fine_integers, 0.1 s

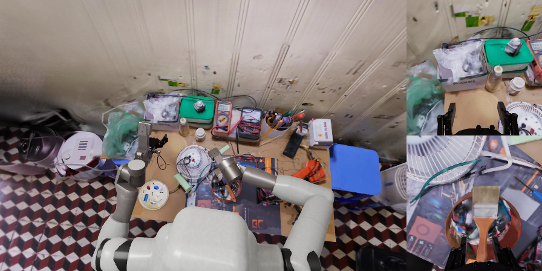R 303 -84 99, 0 0 -100, 50 -87 0, 42. L 466 234 267, 80 -12 -58, -14 -99 1, 70. Camera 49 4 1308, 38 2 -92, 5 -100 0
30328,-8416,9913,-30303,-8101,-12,4229,46642,23352,26743,27284,-1902,13992,7020

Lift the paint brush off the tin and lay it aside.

30517,-8542,10005,-30327,-8116,-63,4161,46642,23352,26743,27284,-1902,13992,7020
